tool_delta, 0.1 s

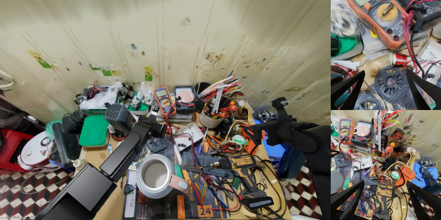R 343 450 193, -16 82 55, 96 1 27, 99. L -50 628 280, 22 82 53, 92 0 -39, 95. Base. Camera 730, 0 86 50, 100 0 0

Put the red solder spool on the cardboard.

R500500500500500500500 L500502501499500501501 B500500500
